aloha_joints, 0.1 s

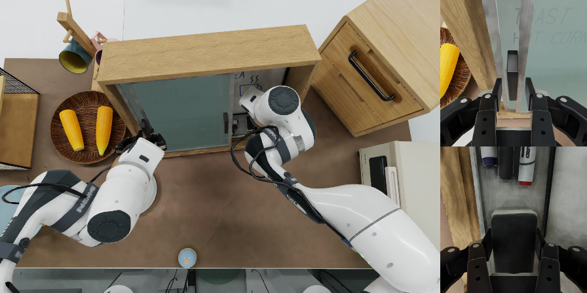R joints 5 38 17 -85 -17 127 -66, 691 -128 45, 9 1 -100, 99 11 9, 54. L joints -7 -4 -12 -132 40 161 -57, 614 224 203, 63 7 -77, 11 -99 0, 33. Camera 472 21 891, 15 -2 -99, 0 -100 2
[-0.117, -0.066, -0.206, -2.302, 0.705, 2.813, -0.999, 0.37, 0.087, 0.658, 0.305, -1.478, -0.298, 2.211, -1.145, 0.61]

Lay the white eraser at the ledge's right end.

[-0.117, -0.066, -0.206, -2.302, 0.705, 2.813, -0.999, 0.37, 0.091, 0.673, 0.305, -1.439, -0.292, 2.181, -1.153, 0.73]
